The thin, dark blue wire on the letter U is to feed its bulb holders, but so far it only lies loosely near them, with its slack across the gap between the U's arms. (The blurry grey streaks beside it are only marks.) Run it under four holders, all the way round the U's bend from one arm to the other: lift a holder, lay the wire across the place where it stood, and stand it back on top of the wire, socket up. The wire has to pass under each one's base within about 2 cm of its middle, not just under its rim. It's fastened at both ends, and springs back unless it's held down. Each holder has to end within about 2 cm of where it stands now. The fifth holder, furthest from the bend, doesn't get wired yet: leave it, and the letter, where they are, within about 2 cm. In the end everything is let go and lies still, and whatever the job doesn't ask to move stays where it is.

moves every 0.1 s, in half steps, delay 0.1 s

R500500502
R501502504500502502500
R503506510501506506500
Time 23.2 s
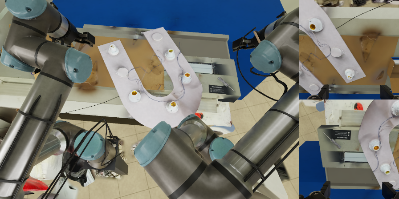C563 R603631378501588548400499504088 L434632381504588547400501506087

R504512519501510508500
R505516527500516512500
R505522535502520516500
R506528543501524520500
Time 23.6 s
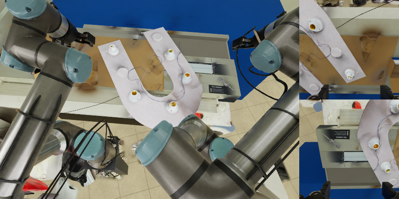C563 R603632380500588548400496508088 L434632381504588547400501506087

R508534549501530524500
R507540555500534528500
R506546561500538532500
R503552567499540536500
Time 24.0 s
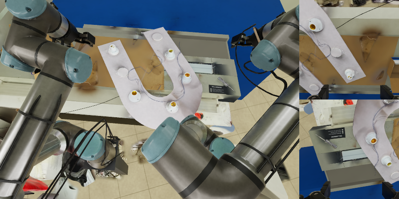C563 R604636385498587549403487519088 L434632381504588547400501506087

R500558573499544538500
R498562576498546542500
R494568578498550544500
R489574579496552546500
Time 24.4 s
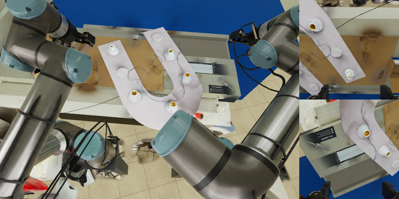C563 R605643394493587549411472536088 L434632381504588547400501506087

R485580581494554548500
R481586582491556549500
R475590581491558551500
R471594581489558553500
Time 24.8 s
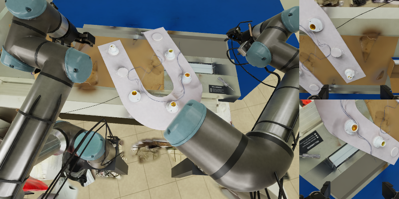C563 R603652403487586550428457555088 L434632381504588547400501506087

R465598578487560553500
R460600575485560554500
R454604573483560554500
R449606568481560554500
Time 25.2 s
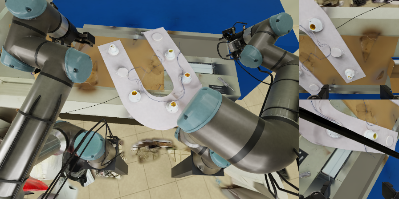C563 R600663413480585549455448572088 L434632381504588547400501506087

R445608565481560554500
R442608559479558554500
R438608554477558551500
R435608548475556551500
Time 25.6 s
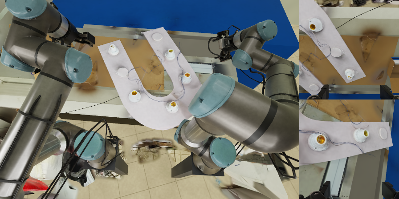C563 R594676421474583548487447584088 L434632381504588547400501506087

R432606541475556551500
R430604537473554549500
R429600531474552547500
R430598525474550545500
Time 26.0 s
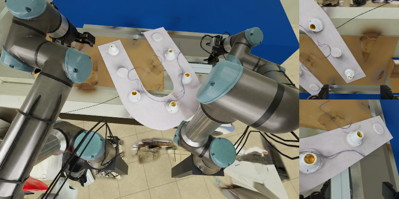C563 R586689426467582547518457588088 L434632381504588547400501506087

R431592521472548543500
R433588515472544541500
R436584512473542537500
R438578508475538535500
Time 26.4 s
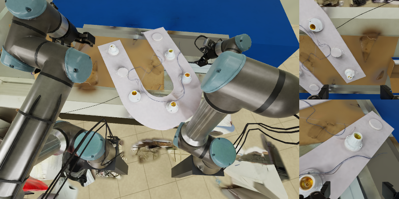C563 R578700429462581545542472586088 L434632381504588547400501506087

R443572506478536531500
R447564503478532527500
R451556502480528526500
R458548500483524522500
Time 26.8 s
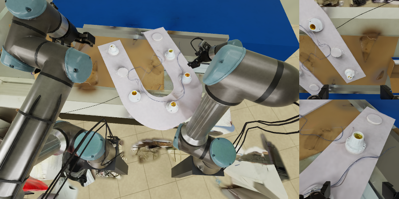C563 R571709430458580543558487581088 L434632381504588547400501506087

R464540499485520518500
R472532498488516515500
R478524497490512511500
R486516498495508507500
